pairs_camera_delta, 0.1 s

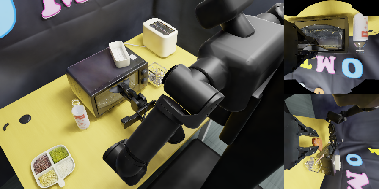R 258 -94 1058, -92 39 -4, -33 -71 62, 41. L -103 -36 1028, -66 -57 48, 0 -64 -77, 25. Camera 927, 0 -65 -76

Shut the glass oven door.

R: position x=+0 y=+0 z=+0 rotation rx=+0.0 ry=+0.1 rz=+0.0 grip=-41 | L: position x=+4 y=+6 z=+0 rotation rx=+1.4 ry=-1.1 rz=+0.9 grip=-25
